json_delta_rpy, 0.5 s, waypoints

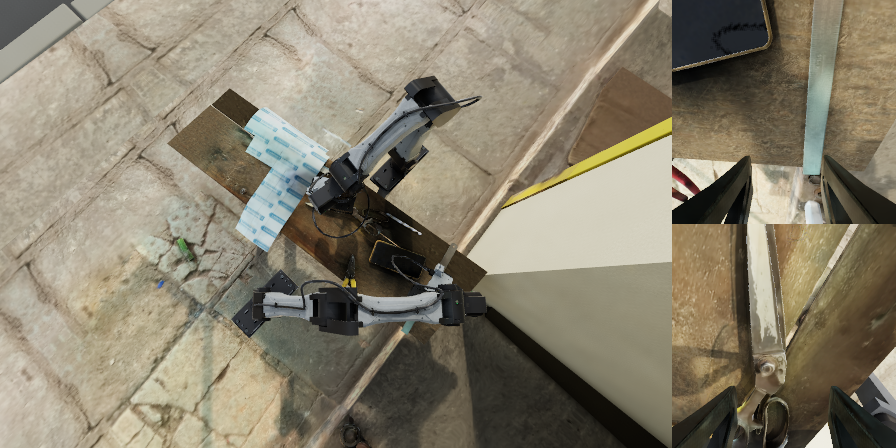R 41 -78 99, 0 -1 -100, 54 -84 1, 59. L -320 -7 108, 2 2 -100, -98 -20 -2, 47. Camera -110 132 1077, 12 -14 -98, -72 -69 1

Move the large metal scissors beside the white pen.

{"right": {"position": {"x": -12.8, "y": 4.7, "z": -14.2}, "rotation": {"roll": 0.0, "pitch": 0.0, "yaw": 0.6}, "grip": 0.61}, "left": {"position": {"x": -0.2, "y": -0.2, "z": 5.6}, "rotation": {"roll": -0.5, "pitch": 0.5, "yaw": 0.0}, "grip": 0.49}}
